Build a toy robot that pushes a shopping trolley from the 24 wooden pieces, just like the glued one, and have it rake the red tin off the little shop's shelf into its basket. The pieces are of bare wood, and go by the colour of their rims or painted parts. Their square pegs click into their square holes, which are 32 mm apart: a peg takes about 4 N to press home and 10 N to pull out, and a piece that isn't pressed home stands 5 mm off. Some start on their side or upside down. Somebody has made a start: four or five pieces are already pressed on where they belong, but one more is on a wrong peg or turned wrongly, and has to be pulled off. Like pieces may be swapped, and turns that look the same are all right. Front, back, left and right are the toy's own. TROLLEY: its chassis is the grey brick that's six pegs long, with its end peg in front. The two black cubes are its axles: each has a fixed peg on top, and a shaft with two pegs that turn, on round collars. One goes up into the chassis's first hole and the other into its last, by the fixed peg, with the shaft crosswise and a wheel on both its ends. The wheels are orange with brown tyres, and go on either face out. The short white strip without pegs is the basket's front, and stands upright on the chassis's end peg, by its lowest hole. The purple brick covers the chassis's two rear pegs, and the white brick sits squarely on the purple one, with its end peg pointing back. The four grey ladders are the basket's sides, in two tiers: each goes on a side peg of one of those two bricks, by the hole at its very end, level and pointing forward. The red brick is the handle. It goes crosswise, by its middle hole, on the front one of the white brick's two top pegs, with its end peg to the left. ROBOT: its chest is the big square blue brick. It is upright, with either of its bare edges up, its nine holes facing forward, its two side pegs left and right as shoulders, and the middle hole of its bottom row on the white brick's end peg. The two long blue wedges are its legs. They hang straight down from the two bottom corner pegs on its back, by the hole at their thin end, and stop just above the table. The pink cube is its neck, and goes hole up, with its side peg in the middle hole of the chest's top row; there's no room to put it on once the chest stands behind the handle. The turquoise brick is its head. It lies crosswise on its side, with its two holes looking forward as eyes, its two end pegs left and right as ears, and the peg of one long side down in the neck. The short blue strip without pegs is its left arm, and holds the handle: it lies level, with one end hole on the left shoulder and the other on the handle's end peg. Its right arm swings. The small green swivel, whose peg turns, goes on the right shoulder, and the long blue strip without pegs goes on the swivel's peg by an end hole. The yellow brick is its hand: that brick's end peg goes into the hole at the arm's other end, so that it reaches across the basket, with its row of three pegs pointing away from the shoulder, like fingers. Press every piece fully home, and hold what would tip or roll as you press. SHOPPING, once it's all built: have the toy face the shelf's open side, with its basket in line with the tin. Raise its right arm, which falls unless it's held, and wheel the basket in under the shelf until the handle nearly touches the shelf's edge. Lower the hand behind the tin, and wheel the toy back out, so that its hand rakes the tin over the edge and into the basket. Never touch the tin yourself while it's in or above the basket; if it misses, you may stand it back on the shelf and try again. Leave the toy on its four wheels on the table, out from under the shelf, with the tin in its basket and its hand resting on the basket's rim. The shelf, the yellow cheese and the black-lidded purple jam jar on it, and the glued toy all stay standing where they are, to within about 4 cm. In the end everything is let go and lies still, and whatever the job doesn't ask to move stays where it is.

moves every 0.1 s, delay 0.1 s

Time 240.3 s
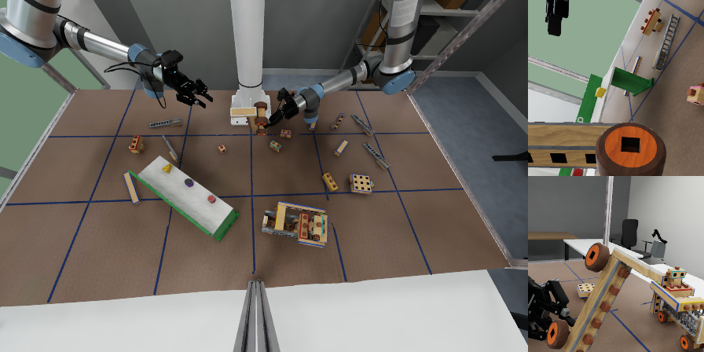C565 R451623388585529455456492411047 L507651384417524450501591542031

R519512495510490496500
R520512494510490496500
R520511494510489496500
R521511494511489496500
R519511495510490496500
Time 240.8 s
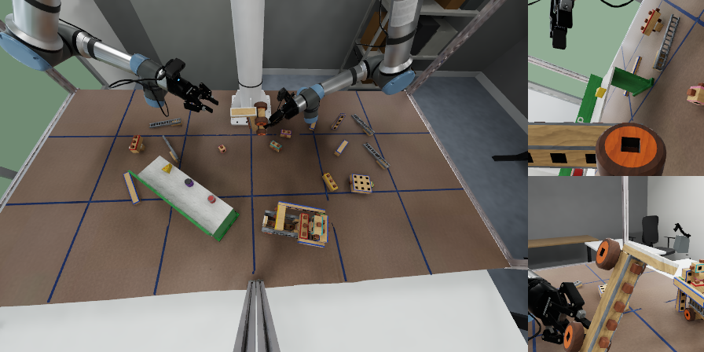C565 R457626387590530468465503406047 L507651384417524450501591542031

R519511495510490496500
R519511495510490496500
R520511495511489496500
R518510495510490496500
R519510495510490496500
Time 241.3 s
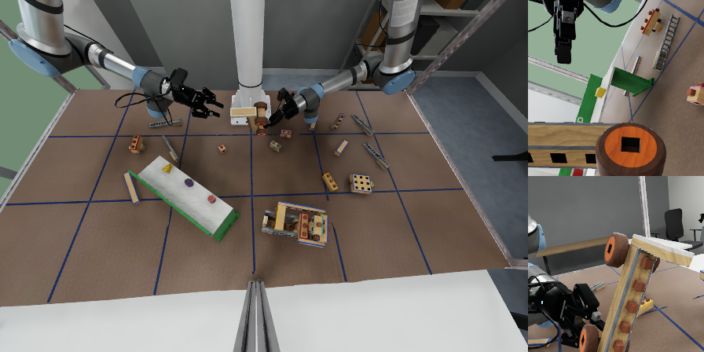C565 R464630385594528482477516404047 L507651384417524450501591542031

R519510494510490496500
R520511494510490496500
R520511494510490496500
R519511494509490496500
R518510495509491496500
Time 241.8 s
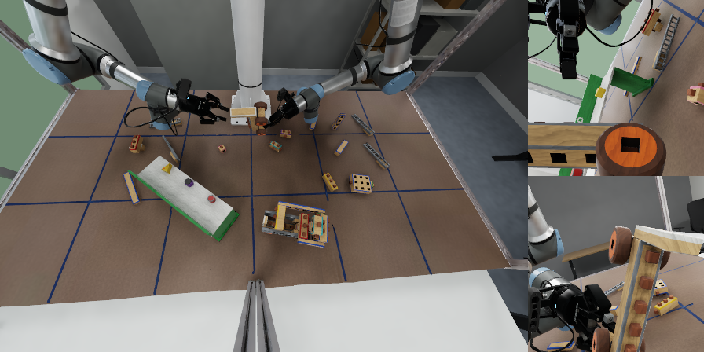C565 R469633384596525494487526404047 L507651384417524450501591542031

R517510495508492497500
R516509495507493497500
R515508496506494497500
R513507496506494498500
R512506496505495498500
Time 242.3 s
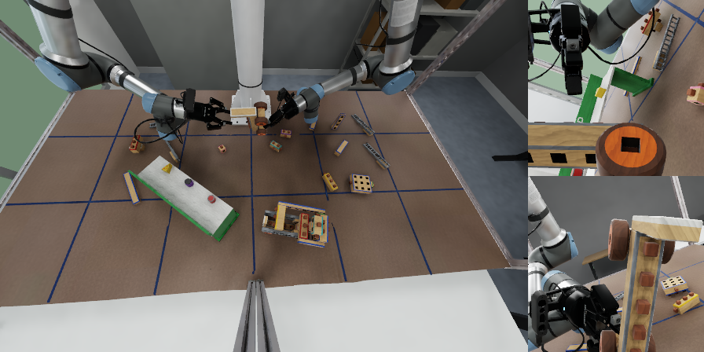C565 R474636382597522503495533406047 L507651384417524450501591542031

R510506497504496498500
R509505497504496498500
R509505497503497499500
R508504497503497499500
R507504497502498499500
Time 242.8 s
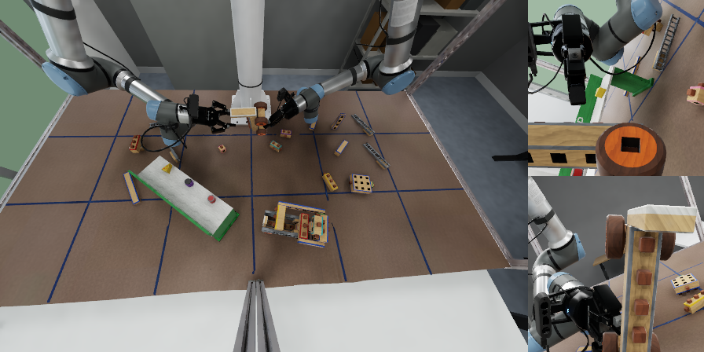C565 R477637381598520508500537407047 L507651384417524450501591542031

R506504498
R506503498501498499500
R505503498
R505503498501498499500
R504502498
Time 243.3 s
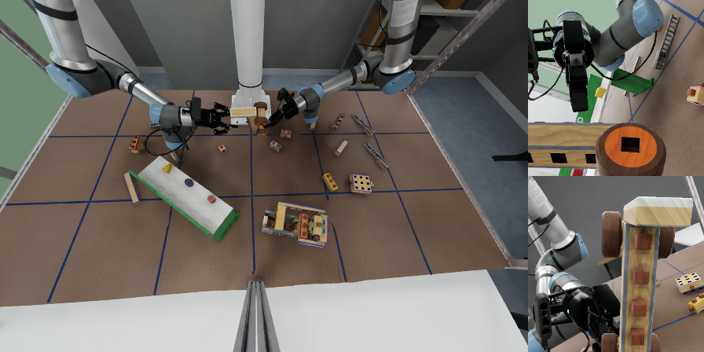C565 R479638381598519510502538408047 L507651384417524450501591542031

R504502498
R503502499502499500500
R503502499
R503502499
R503502499
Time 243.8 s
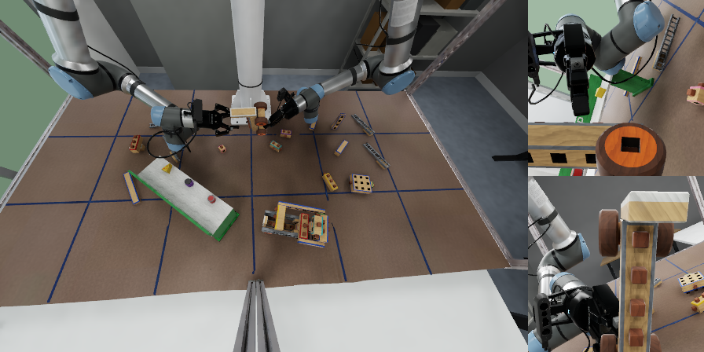C565 R480639381597519512503540408047 L507651384417524450501591542031

R503502498501499499500
R504502498
R504502498
R504502498501499499500
R502501499
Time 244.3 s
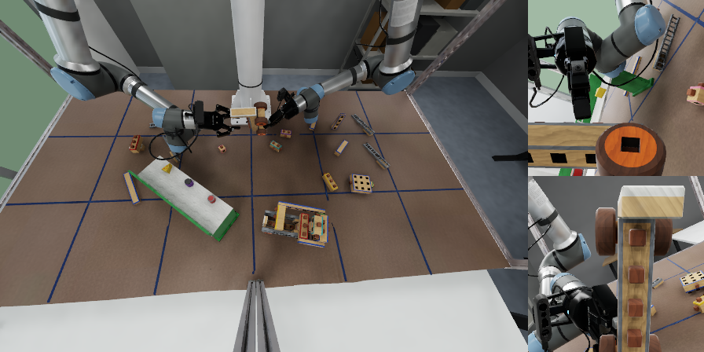C565 R481640380598518513504541409047 L507651384417524450501591542031

hold
hold
hold
hold
hold
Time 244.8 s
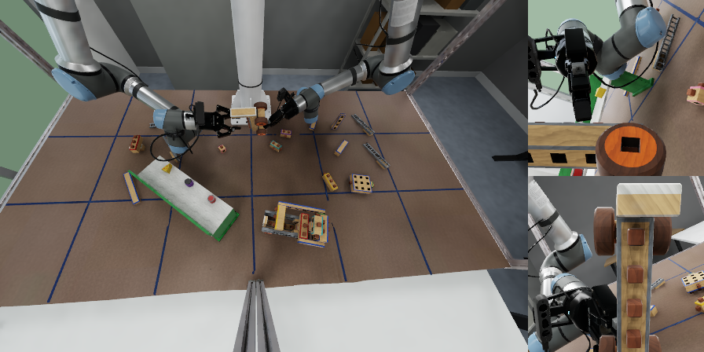C565 R482640380598517513505541409047 L507651384417524450501591542031

hold
R508489494
R516479489501499500500
R520477488
R521478489
R520483492
R517487494
R516489496501500500500
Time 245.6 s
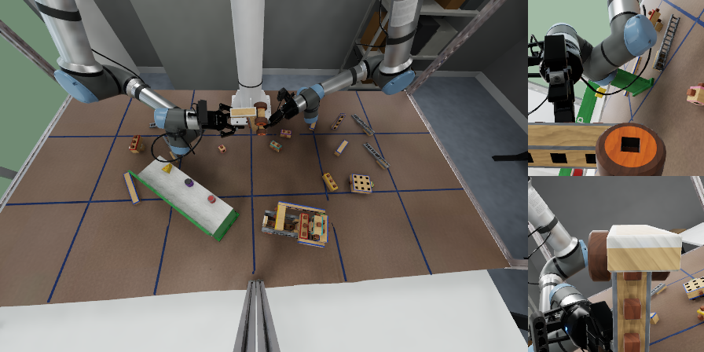C565 R487634377597517514506542409047 L507651384417524450501591542031

R514491497
R512493497
R511496499
R510498500
R509500500
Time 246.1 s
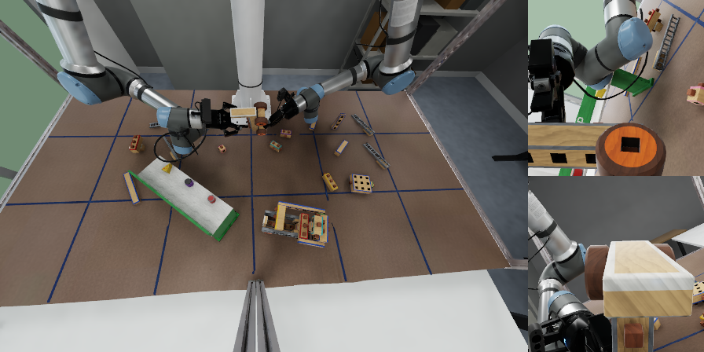C565 R491632376597517514506543410047 L507651384417524450501591542031

R509501501
R509502502
R508502502
R508502502
R507502502
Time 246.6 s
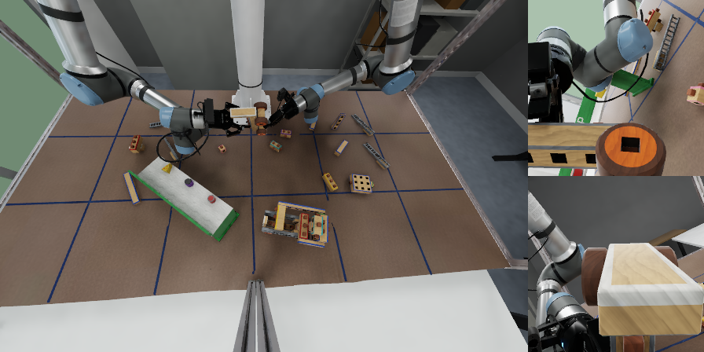C565 R493632376597517514506543410047 L507651384417524450501591542031

R507502502
R505502502
R505502502
R505502502
R505501502
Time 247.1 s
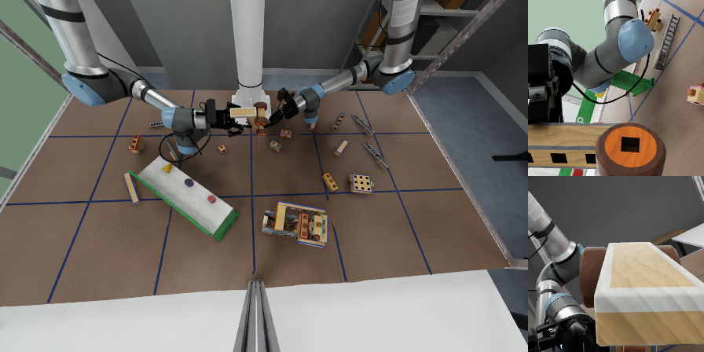C565 R495632376597517514506543410047 L507651384417524450501591542031

R505501502
R505501502
R505502502
R505502502
R505502502
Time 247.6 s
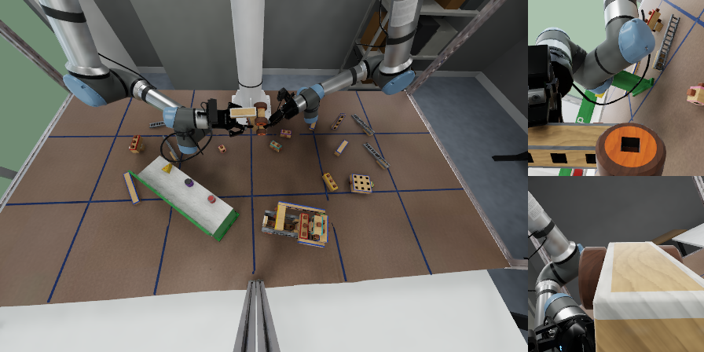C565 R496632376597517514506543410047 L507651384417524450501591542031

R505502502
R504502502
R503501502
R502501502
R502501501500500500460
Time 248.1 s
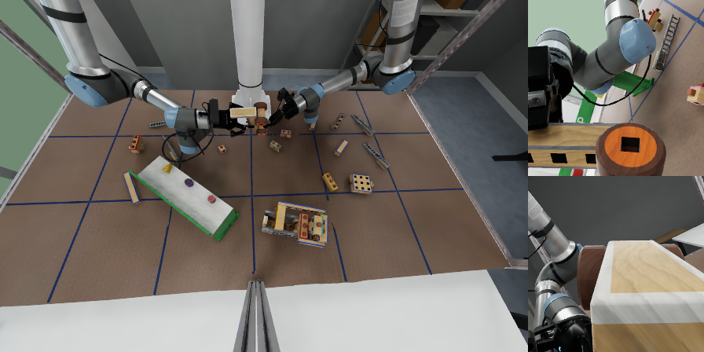C565 R497632376597517514506543410047 L507651384417524450501591542031

R501501501500499500460
R501500501500499500460
hold
R500500501500500500461
R499500500500500500467
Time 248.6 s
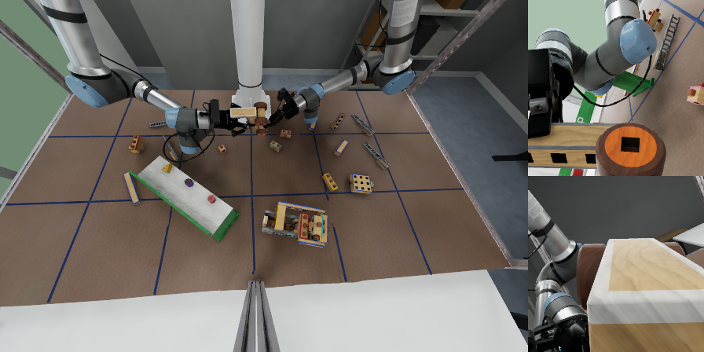C565 R497633377597517515506543410033 L507651384417524450501591542031

R499500500500500500467
R499500500500500500467
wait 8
L500500500500500500514
L500500500500500500510
L500500500500500500510
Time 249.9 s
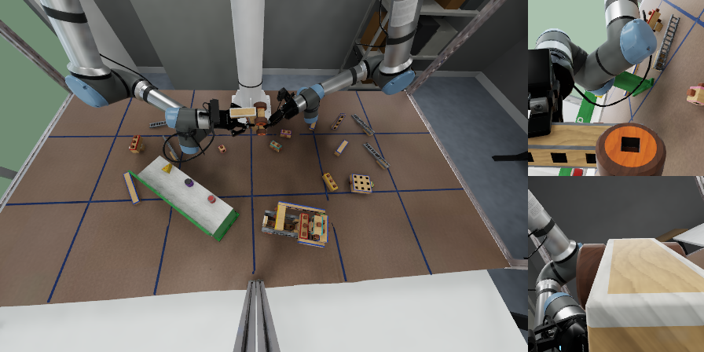C565 R497633377597517515506543410033 L507651384417524450501591542031

L500500500500500500510
L500501500500500500507
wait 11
L505498503
L510497506
L511496507
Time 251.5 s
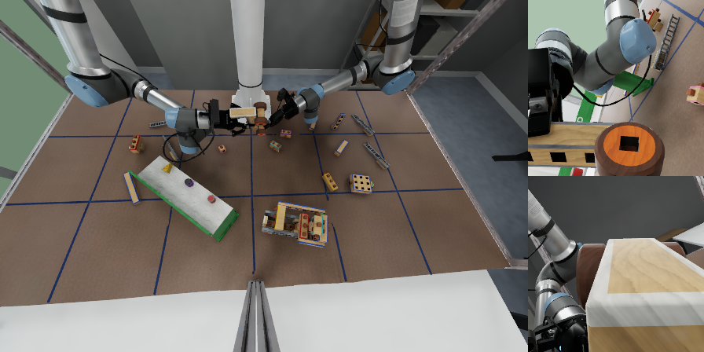C565 R497633377597517515506543410033 L507651384417524450501591542041

L514495509
L516495510
L518494511
L518495511
L518492511
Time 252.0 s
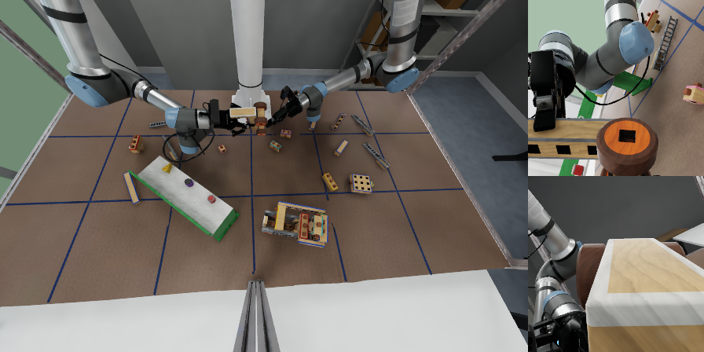C565 R497633377597517515506543410033 L512650387417524450501591542041

L517489511
L517487511
L517485511
L517484511
L513488508
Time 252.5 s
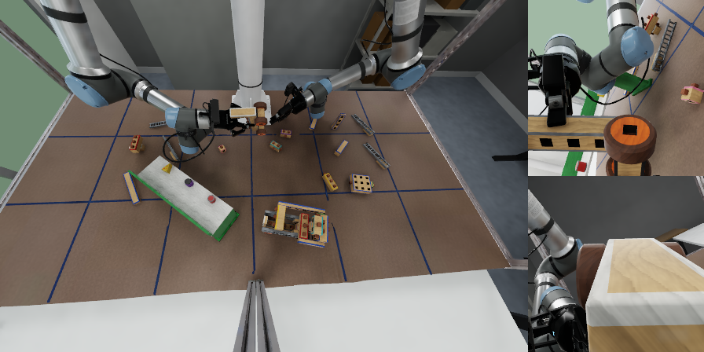C565 R497633377597517515506543410033 L517647390417524450501591542041

R499504496503502502490 L511487507
R497508491505505504490 L509485506
R496512487507507506490 L509483506
R495515484508508507490 L509482506
R494516482509509509490 L507486504
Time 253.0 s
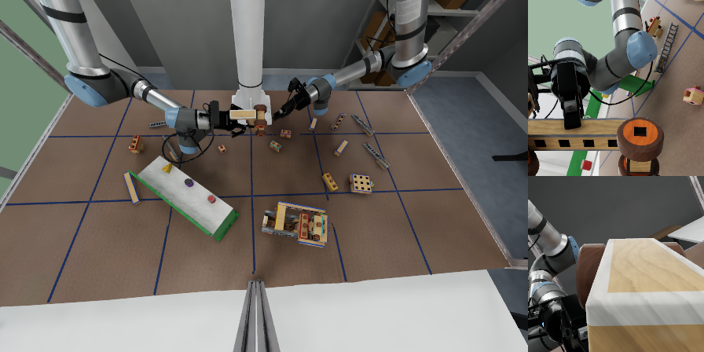C565 R497635375597520512501547411033 L520642392417524450501591542041

R494517481510510510490 L504490503
R493517481511511510490 L502494502
R494514484510510509490 L501497501
R494514484510510509490
R494514483511511510490
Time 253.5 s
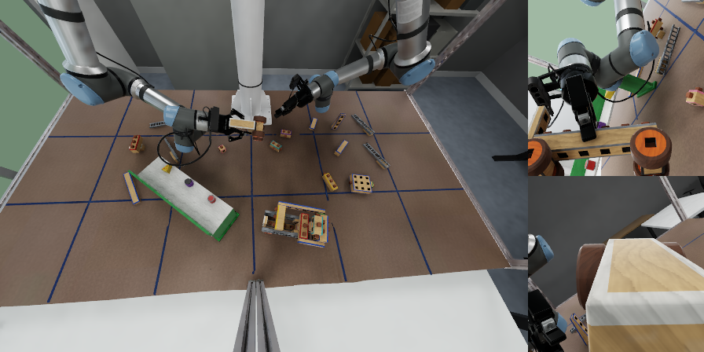C565 R495639370596528505488555417033 L521640393417524450501591542041

R494514482511512510490
R493515481513513511490
R493515481513513512490
R493514482513513512490
R493514481513513512490
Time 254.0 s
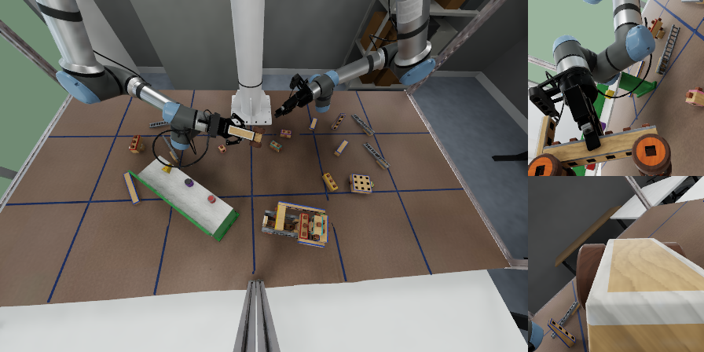C565 R493644364592539497471563427033 L521640393417524450501591542041

R492515481514514513490
R493513483513513512490
R493514482513513512490
R492514482514514513490
R493513484513512511490
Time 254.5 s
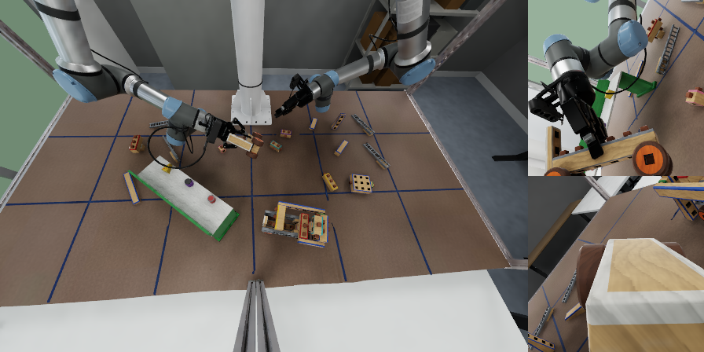C565 R491648359586551491454567442033 L521640393417524450501591542041

R493513483513513512490
R493514483514514513490
R494511486512512511490
R494512485513513512490
R494512484514514513490
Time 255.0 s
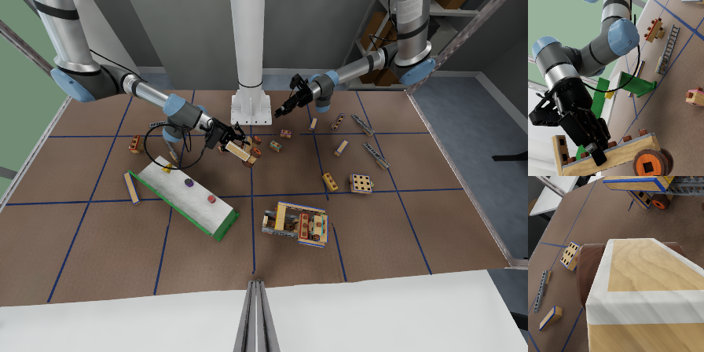C565 R489652354577562488439567458033 L521640393417524450501591542041

R494511486513512511490
R494512485514513512490
R494512485514514513490
R495510487512512511490
R494511487513513512490
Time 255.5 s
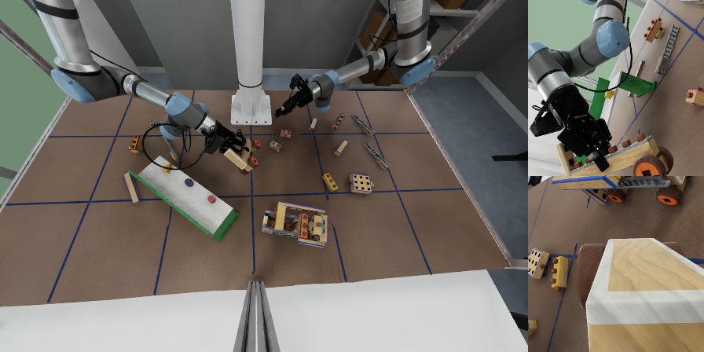C565 R487656350567573488426563477033 L521640393417524450501591542041

R494512486514514513490
R495511488512512511490
R494512487514513512490
R494514486515514513490
R494512488512512511490
